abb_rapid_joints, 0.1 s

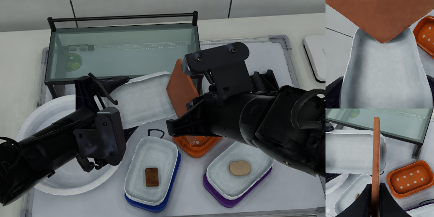R joints 50 83 -65 -21 39 41, 299 -52 241, 58 32 -75, 35 -93 -13, 6. L joints -28 87 -38 31 -25 38, 339 59 194, 67 -63 -39, -58 -12 -81, 77. Camera 2 7 729, 52 -2 -85, -5 -100 -1
T_ROB_R: MoveAbsJ [50.1,82.7,-64.7,-20.9,39.0,41.4], vmax, fine, tool0;
T_ROB_R: g_MoveTo 5.6;
T_ROB_L: MoveAbsJ [-28.0,87.3,-37.6,31.4,-25.2,38.0], vmax, fine, tool0;
T_ROB_L: g_MoveTo 77.1;

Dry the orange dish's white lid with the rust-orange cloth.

T_ROB_R: MoveAbsJ [48.9,82.4,-63.8,-14.0,34.8,33.9], vmax, fine, tool0;
T_ROB_R: g_MoveTo 0.0;
T_ROB_L: MoveAbsJ [-27.7,87.3,-37.4,31.6,-25.6,38.0], vmax, fine, tool0;
T_ROB_L: g_MoveTo 66.1;
